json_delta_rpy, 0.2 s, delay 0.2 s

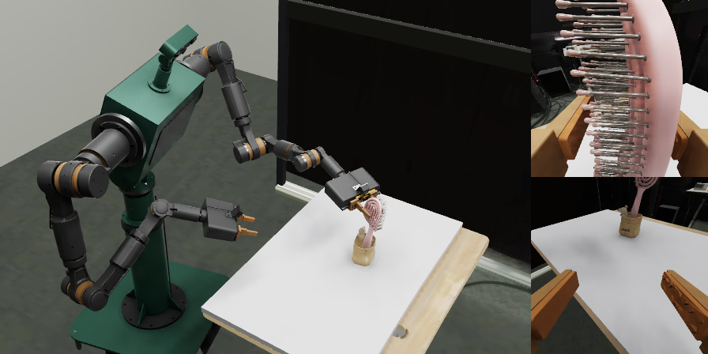R 452 -101 136, 83 44 -35, 47 -89 -1, 57. L 797 -4 211, 76 -63 -17, -64 -76 -7, 36. Base. Camera 982 -1449 1306, -28 78 -56, 94 34 0

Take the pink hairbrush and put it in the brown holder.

{"left": {"position": {"x": 3.4, "y": -4.3, "z": -14.5}, "rotation": {"roll": 2.9, "pitch": 2.0, "yaw": 0.1}, "grip": 0.00}}
